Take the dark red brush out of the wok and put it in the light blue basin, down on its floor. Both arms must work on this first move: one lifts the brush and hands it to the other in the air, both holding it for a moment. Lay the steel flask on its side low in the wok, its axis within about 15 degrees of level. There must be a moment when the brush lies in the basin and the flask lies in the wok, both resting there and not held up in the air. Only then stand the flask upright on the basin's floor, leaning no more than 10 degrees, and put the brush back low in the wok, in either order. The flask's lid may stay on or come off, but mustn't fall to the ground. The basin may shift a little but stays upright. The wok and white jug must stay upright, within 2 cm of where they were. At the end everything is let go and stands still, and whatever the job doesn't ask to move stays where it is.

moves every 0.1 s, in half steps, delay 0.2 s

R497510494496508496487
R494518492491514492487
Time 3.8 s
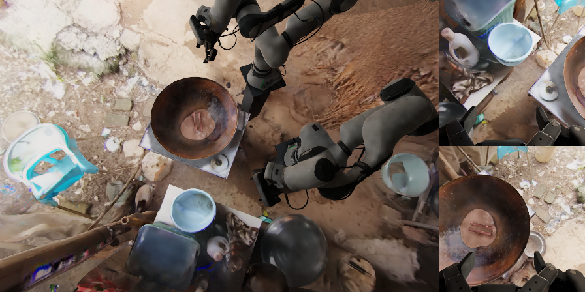C579 R478730407459590484461499592088e620677451 L539730247457589485463498593089e670676319

R490534485484526487489
R483544478479534482500
R478556473474544478500
R474564472471552472500
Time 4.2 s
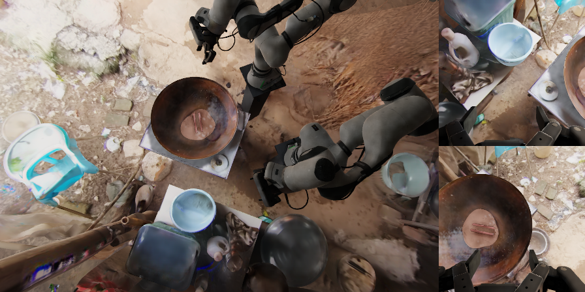C579 R478733405462591482469506595076e618674450 L539730247457589485463498593089e670676319

R470570471471558469500
R469574469473560468500
R469574469474562466500
R467574471476562465500
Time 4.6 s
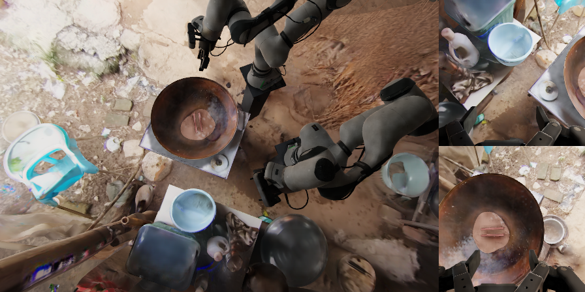C579 R475743400470592476495523597076e610667447 L539730247457589485463498593089e670676319

R467572471477564464500
R464570471478564462500
R463568469481564462500
R460568467483562461500
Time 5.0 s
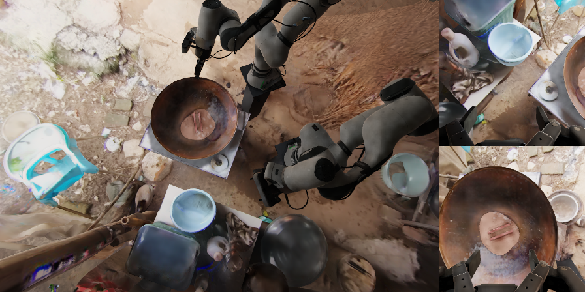C579 R473755395478593472529534590076e597658442 L539730247457589485463498593089e670676319

R460568464483562461500
R461570462484562459500
R461570459485562458500
R461572457487562459500
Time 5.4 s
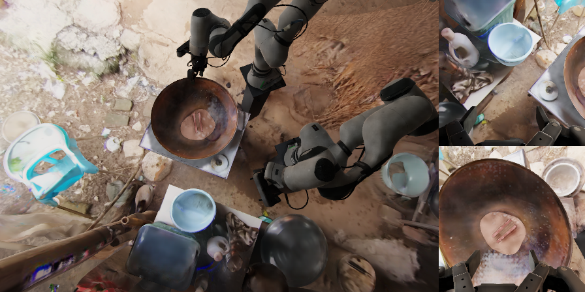C579 R470765391488594468560533573076e582652436 L539730247457589485463498593089e670676319

R461576454488562458500
R463584452490560456500
R463602450492560456500
R461620445492560456500
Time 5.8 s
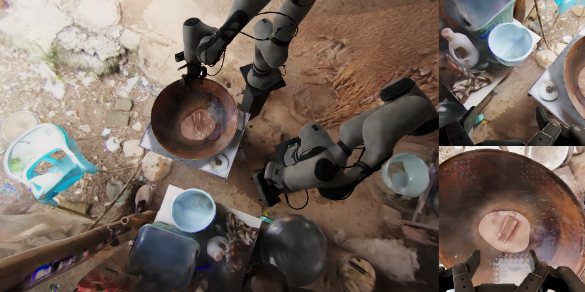C579 R467776386497593463585522549076e565650429 L539730247457589485463498593089e670676319

R465640444495552462500
R470654445498544467500
R475648451500530477500
R480634458500518486500
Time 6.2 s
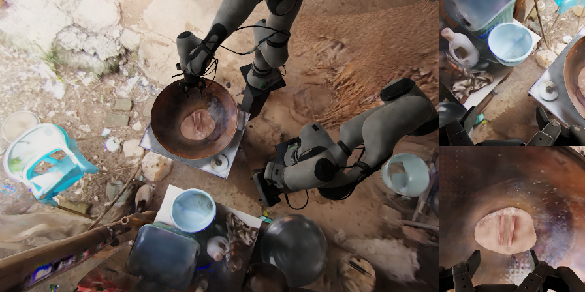C579 R464794379505591459597506524076e546652421 L539730247457589485463498593089e670676319

R481602468500508494500
R483576475
R481542482
R483518486
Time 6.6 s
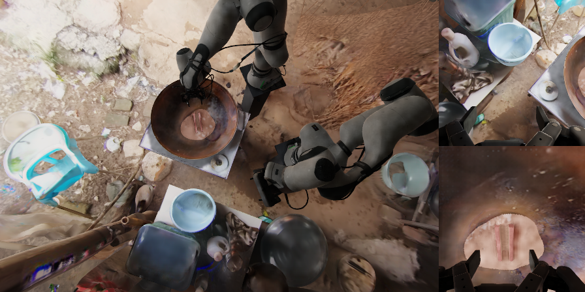C579 R464813374509591460599498517076e529658412 L539730247457589485463498593089e670676319

R484502490
R486496492
R490494493
R494496494
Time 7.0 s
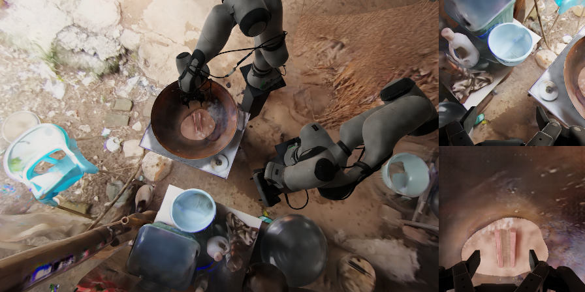C579 R463814374508591460599498517076e526660410 L539730247457589485463498593089e670676319

R497498497
hold
hold
hold
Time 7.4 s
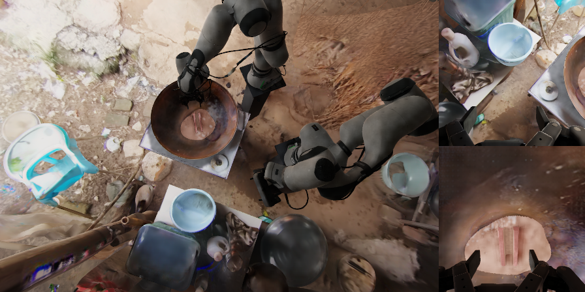C579 R462814373507591459599500517076e526660410 L539730247457589485463498593089e670676319

R503514494
R504530490501502499500
R508552483
R508572477503502497500
R508584472
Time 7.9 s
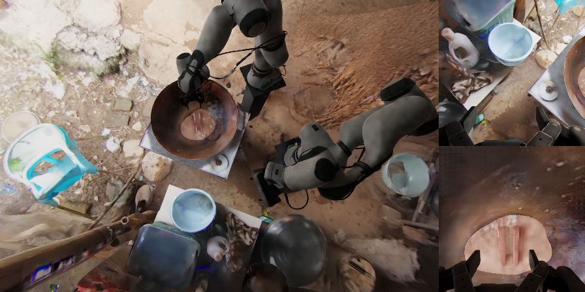C579 R463816372507591459599500516076e524662408 L539730247457589485463498593089e670676319

R504590470
R501582473
R498574476
R496556482
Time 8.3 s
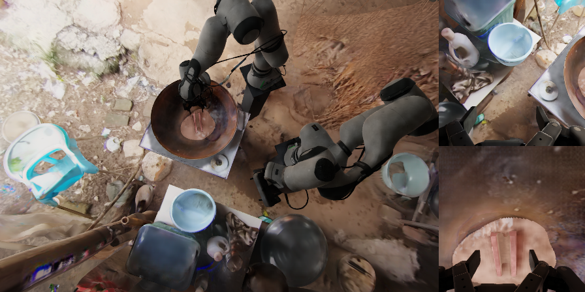C579 R465828367508591460599499515076e517668404 L539730247457589485463498593089e670676319

R494544486
R491526492
R491514497
R493508499
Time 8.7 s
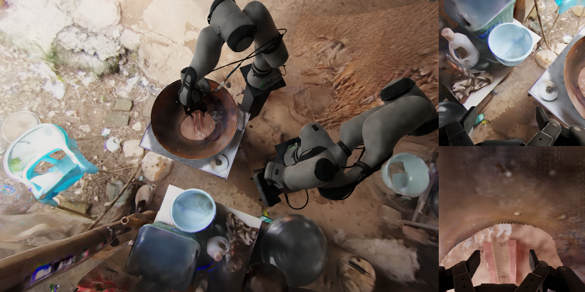C579 R465834365508591460599498516076e513672401 L539730247457589485463498593089e670676319

R494504500
R496504501
R497504503
hold
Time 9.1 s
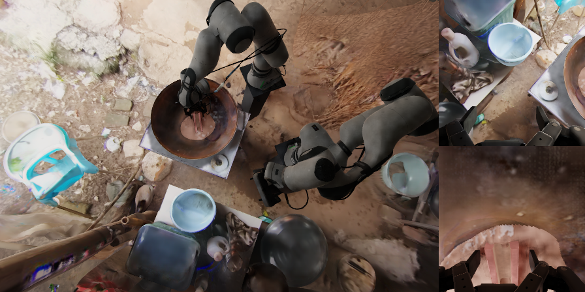C579 R464835364508591460599499516076e512673401 L539730247457589485463498593089e670676319

hold
hold
hold
hold
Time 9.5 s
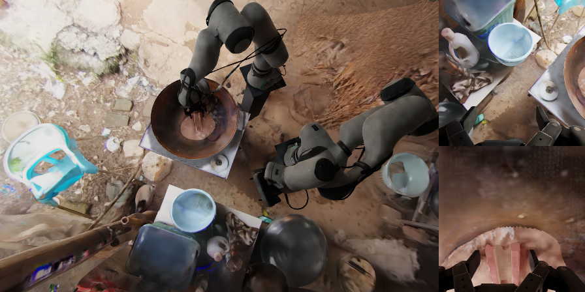C579 R464835365508591460599499515076e511673401 L539730247457589485463498593089e670676319

hold
R500500500501500499460 L500500500500500500487
R501500501500500500460 L500500500500500500487
R501500501500500500460 L500500500500500500489
R501500501500500500460
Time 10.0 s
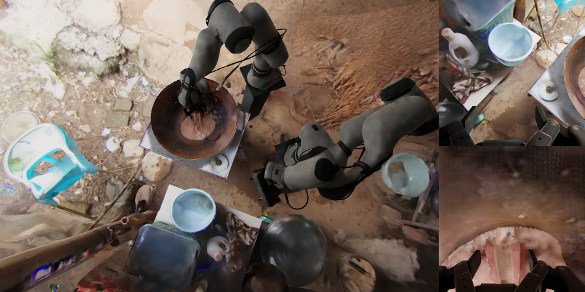C579 R464835364508591460599499515060e511673401 L539730247457589485463498593076e670676319

R501500501500500500460 L486502509504492499500
R501500501500500500460 L473504516508484497500
R501478499500500500460 L448506530517470494500
R503458494500500500460 L427506541523460491500
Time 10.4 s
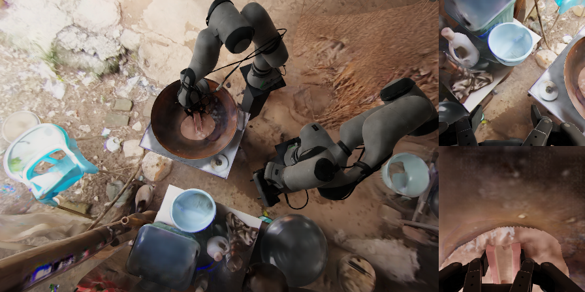C579 R464835364508591460599499515047e511673401 L538730247458590485461497592076e668674319

R504418490 L403508551528448488500
R507382484 L389510557531440485500
R514338480 L379512558532434484500
R524310478 L376514558532432481500
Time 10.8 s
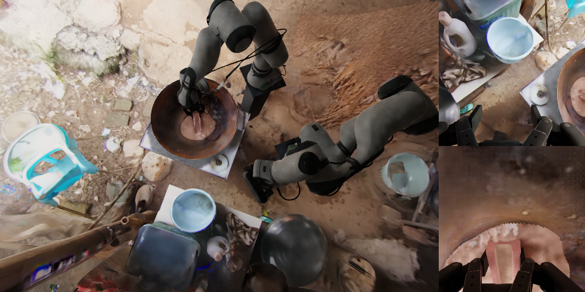C579 R462830364506592460599500516047e515670402 L529732255464593487442489581076e659667318

R534294471497502494490 L375514560532430481500
R542290468497502494490 L375514560531428480500
R550302451498502493490 L375512562528428480500
R556316434498502493490 L374512564528428480500
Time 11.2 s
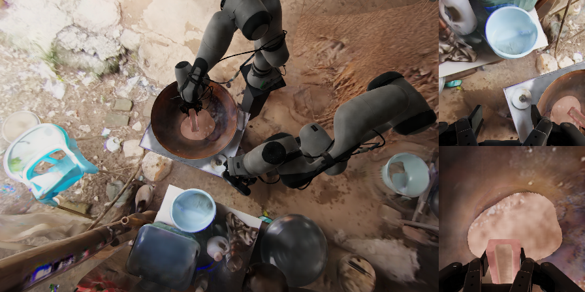C579 R460805358505592460599502517047e530659408 L512735265475596490418485555076e640656314

R560344404498502493490 L374512569525426480500
R561370383498502493490 L374514572524426478500
R559404365501502493490 L375522579520428477500
R555426352501500493490 L375528588515430476500
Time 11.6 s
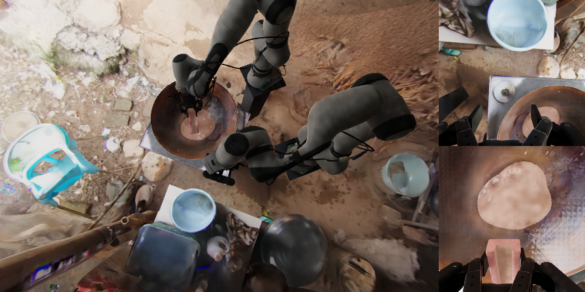C579 R464781345505591458599502516047e545652414 L496738276487599495403488520076e620651307

R545448362501500493490 L394536589512444481500
R535460375501500493490 L411542589510458484500
R521474406503502494490 L440538570507474490500
R513484429504502493490 L461530554504484493500
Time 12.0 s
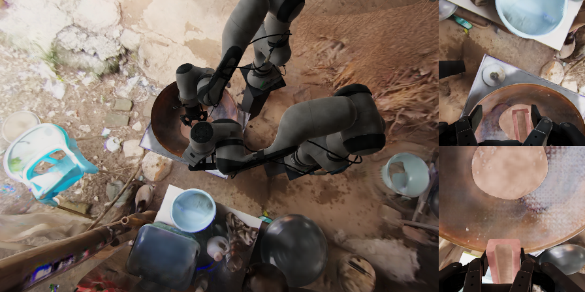C579 R472771324505590457598502518047e549651413 L481744290497600498401497490076e602650297

R505492458504504496490 L478512534501492496500
R503494477504504496490 L486498517
R501496490504502496490 L492490506
R501496496504502496490 L494488500
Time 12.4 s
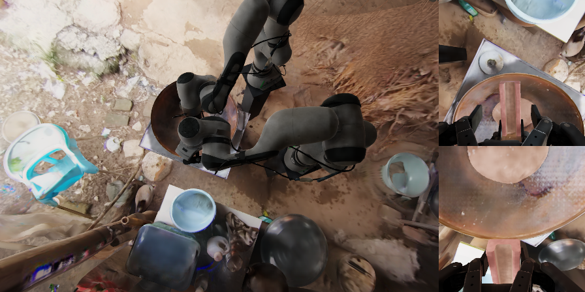C579 R473770315506590457598501518047e548652410 L477749296500600502401501485076e594652291

R503494497 L497490500
R503494497 L497490500
R506494497 L499492501
R507496498 L499496501
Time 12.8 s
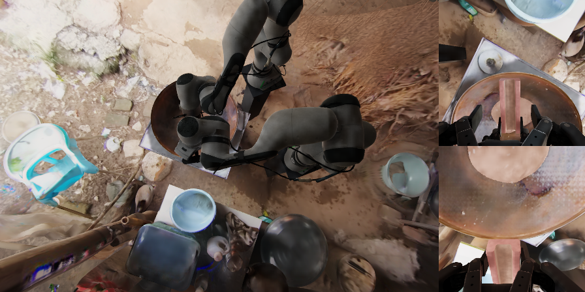C579 R473770315506590458599501517047e548652410 L476748296500600501401500484076e593652291

R506498500
hold
hold
hold
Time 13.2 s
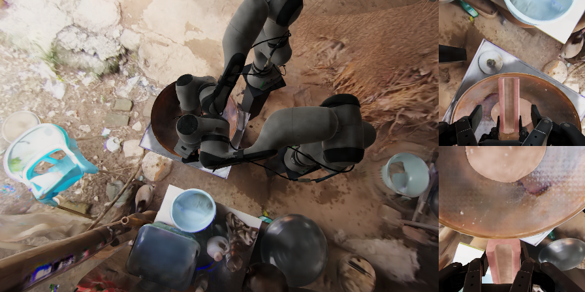C579 R473769314507591459599499517047e547652410 L476748296500600500401500484076e593652291

hold
hold
hold
L500512500
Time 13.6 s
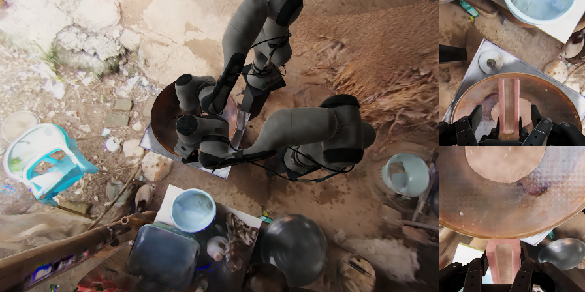C579 R473769315508591459599499517047e547652410 L476748296501600500401501484076e593652290

L501528499
L501550499
L500570500
L497584500
L496590501
L497582500
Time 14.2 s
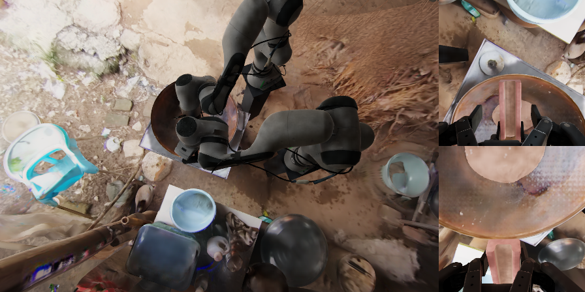C579 R473769315508591459599499517047e547652410 L477755296503600500401503484076e590653289

L496572499500498506500
L497556497500498506500
L496544496500498506500
L496528496499498507500
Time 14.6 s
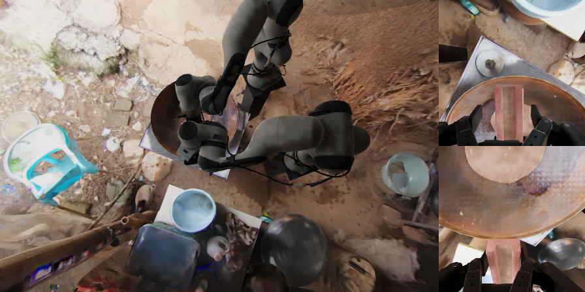C579 R473769315508591459599499517047e547652410 L477766297503600501401503484076e587654286

L494516494499498507500
L496510496499498507500
L497506494499498507500
L497506494499500507500
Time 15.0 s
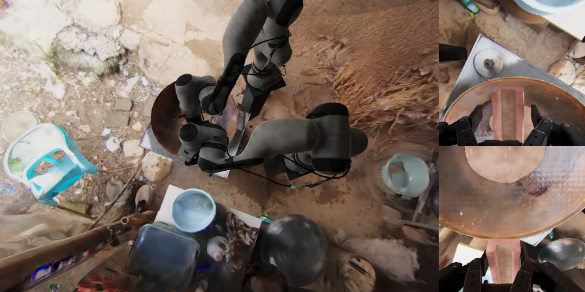C579 R473769315508591459599499517047e547652410 L477768297503600501401503483076e585655285

L497506494497500506500
L500506494
L503502494
L504498496
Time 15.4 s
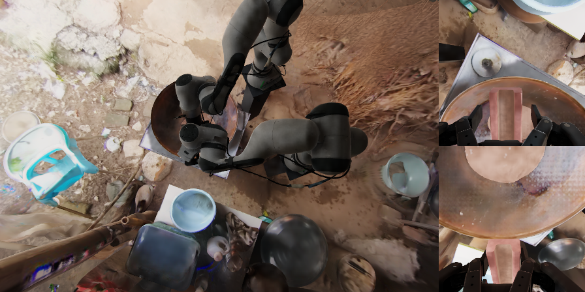C579 R473769315508591459599499517047e547652410 L476769297501600501401502483076e585655285

L504496496
L503494497
L501494499
hold
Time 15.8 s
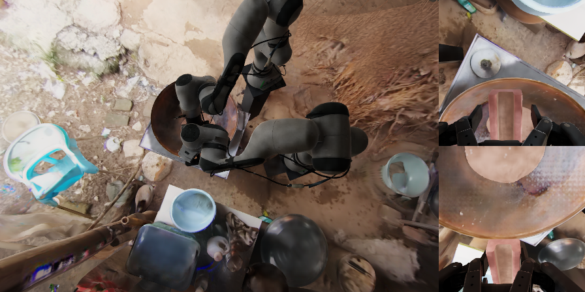C579 R473769315508591459599499517047e547652410 L476769296501600500401501483076e586655286

hold
hold
hold
hold
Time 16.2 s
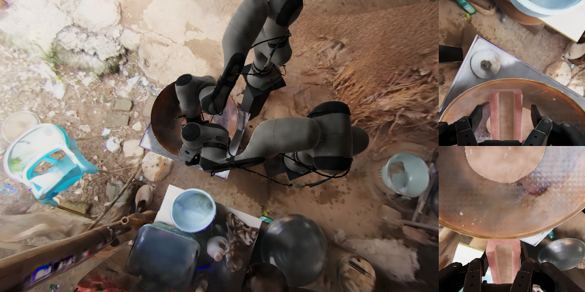C579 R473769315508591459599499517047e547652410 L476769296500600500401500483076e586655286

L501502501501500499460
L501502501501500499460
L501502501501500499460
L501502501501500499460
L501500501501500499460
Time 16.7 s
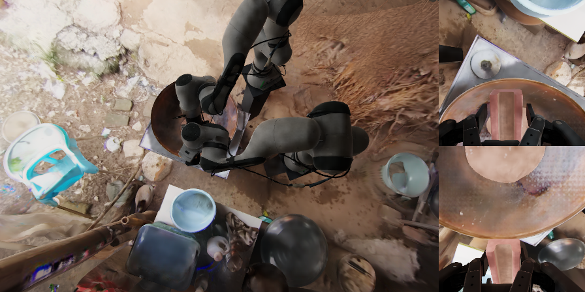C579 R473769315508591459599499517047e547652410 L477769296500600500401500483053e586655286

L501500501501500499460
L501500501501500499460
L501500501501500499460
hold
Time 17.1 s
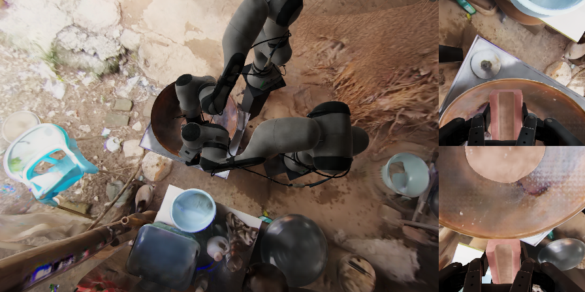C579 R474769315508591459599499517047e547652410 L477769296500600500401500483047e586655286

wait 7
R500500500500500500540 L500500500
R500500500500500500540
R500500500500500500540
R500500500500500500535 L494498500
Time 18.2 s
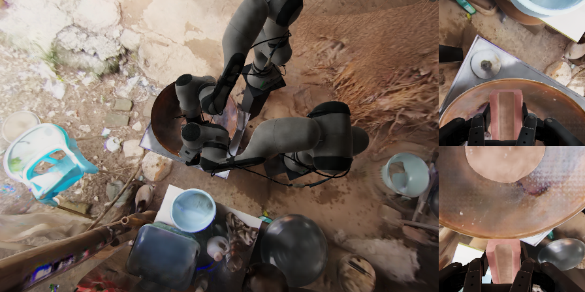C579 R474769315508591459599499517054e547652410 L477769296501600500401501483047e586655286

R496496521500500500526 L491496497
R493490541500500500518 L491496497
R490480579501500499509 L491496475499496504490
R493470610 L492498453497494503490
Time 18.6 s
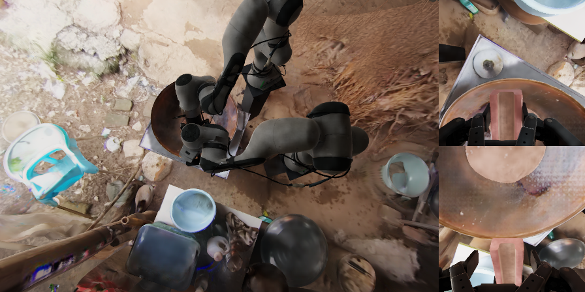C579 R471769317507591459599500516089e548652411 L477769296502600500402502483047e586655286

R500460646504498499500 L490498415497488503490
R505452670507496498500 L489498388497484503490
R512448682510496501500 L487498359497480500490
R519446686513494501500 L485500340497478500490
